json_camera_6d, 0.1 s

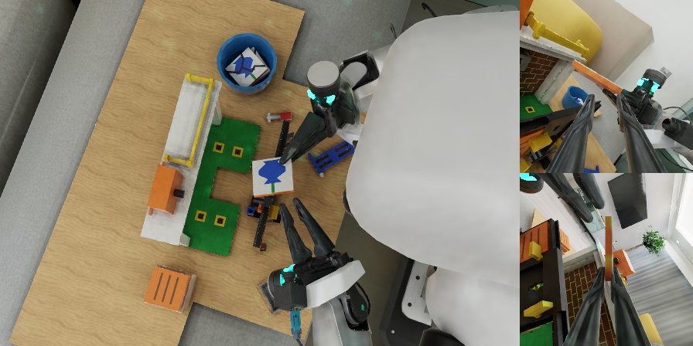R 40 -20 771, -66 71 -25, -22 -50 -84, 6. L 41 50 750, -43 -90 -1, 72 -33 -61, 21. Camera 955, 0 -18 -98
{"right": {"position": [0.040, -0.020, 0.771], "rotation": [0.717, 0.503, -0.482, -0.218, -0.495, -0.841], "gripper": 0.006}, "left": {"position": [0.041, 0.050, 0.750], "rotation": [-0.548, 0.270, -0.792, 0.719, -0.331, -0.611], "gripper": 0.021}}

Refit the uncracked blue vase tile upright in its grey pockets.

{"right": {"position": [0.038, -0.023, 0.768], "rotation": [0.712, 0.414, -0.567, -0.357, -0.482, -0.800], "gripper": 0.000}, "left": {"position": [0.037, 0.052, 0.751], "rotation": [-0.451, 0.210, -0.867, 0.821, -0.284, -0.496], "gripper": 0.023}}
